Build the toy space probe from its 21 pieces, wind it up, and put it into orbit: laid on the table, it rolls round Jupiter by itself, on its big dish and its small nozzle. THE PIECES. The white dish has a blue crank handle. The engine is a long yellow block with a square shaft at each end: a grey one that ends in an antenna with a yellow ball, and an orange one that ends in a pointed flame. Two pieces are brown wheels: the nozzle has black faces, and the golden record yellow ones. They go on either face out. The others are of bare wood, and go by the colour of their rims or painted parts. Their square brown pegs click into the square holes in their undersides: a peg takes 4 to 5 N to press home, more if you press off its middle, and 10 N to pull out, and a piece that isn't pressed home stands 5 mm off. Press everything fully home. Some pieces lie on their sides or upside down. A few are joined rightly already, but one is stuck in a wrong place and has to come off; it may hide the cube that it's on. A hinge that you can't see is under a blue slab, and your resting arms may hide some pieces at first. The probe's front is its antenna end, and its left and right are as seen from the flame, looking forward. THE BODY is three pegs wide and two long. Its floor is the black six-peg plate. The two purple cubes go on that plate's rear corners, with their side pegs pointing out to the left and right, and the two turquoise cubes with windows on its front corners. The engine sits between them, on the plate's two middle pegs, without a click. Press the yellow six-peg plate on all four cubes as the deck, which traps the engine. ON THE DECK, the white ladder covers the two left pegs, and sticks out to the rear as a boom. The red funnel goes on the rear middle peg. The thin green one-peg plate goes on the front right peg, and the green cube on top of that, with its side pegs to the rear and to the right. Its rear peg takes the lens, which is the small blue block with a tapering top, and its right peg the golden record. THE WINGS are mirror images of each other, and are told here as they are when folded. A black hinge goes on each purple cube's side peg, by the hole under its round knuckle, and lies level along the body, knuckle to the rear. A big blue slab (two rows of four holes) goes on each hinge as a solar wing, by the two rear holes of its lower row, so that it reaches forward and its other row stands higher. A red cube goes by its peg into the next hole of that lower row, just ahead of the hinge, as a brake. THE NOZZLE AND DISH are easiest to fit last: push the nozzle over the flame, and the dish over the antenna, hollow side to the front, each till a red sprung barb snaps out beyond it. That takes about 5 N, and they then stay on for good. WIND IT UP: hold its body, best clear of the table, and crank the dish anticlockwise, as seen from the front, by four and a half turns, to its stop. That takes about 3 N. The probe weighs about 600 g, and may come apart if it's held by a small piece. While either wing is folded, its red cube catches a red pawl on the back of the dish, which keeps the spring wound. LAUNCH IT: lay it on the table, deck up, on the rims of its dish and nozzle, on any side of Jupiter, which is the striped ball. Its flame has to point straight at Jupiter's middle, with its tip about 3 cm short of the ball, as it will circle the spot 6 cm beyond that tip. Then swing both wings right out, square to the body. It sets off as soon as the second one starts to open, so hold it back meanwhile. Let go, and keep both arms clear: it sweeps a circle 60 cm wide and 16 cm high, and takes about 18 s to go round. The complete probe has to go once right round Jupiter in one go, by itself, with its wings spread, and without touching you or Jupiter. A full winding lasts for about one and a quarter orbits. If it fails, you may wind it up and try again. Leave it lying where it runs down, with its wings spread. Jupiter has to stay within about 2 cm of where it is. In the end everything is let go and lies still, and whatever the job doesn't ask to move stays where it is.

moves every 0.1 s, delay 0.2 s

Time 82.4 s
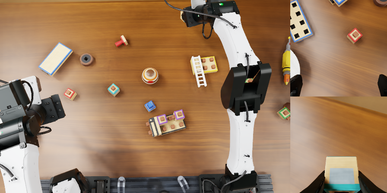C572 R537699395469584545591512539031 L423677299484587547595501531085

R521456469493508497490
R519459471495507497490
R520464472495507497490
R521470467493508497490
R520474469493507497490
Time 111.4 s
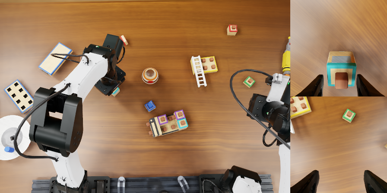C572 R586678305510587549598501479053 L467714328500600499565501576038

L500499501501500500487
L500499501501500500494
L500499501500500500494
L500499500500500500494
hold
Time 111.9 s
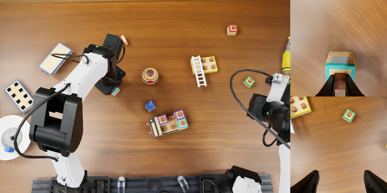C572 R586678305510587549598501479053 L467714328500600499565500576013

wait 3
L499483503502500500490
L498466505503500499490
L517452502504503496490
L537442500507506493490
L547449495507508492490
L550460490506509492490
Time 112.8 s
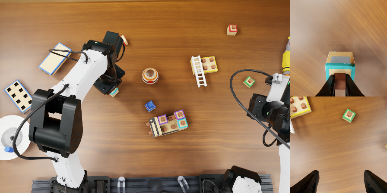C572 R586678305510587549598501479053 L470706326499600496567504574013

L546471486504508493490
L532478490504505494490
L532479489504505494490
L534479485504507495490
L538480481503508495490
